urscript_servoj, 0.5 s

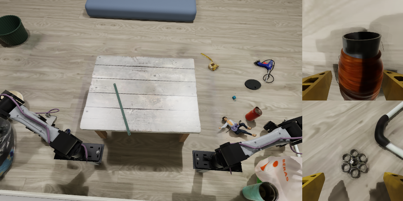R joints -68 174 96 33 -20 -19, 258 -797 57, 56 -48 -68, -65 -76 -1, 89. L joints 63 164 70 18 -6 69, 153 653 23, 2 26 -96, -8 -96 -26, 70. Camera -138 -19 1137, 45 2 -89, 6 -100 1
servoj([-1.1861, 3.0425, 1.6720, 0.5690, -0.3491, -0.3307]) # right
rq_move(16) # right
servoj([1.1048, 2.8548, 1.2199, 0.3087, -0.1037, 1.1982]) # left
rq_move(66) # left

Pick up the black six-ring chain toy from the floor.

servoj([-1.1835, 3.0546, 1.6882, 0.5661, -0.3427, -0.3275]) # right
servoj([1.1042, 2.8528, 1.2192, 0.2987, -0.1013, 1.1994]) # left
rq_move(60) # left
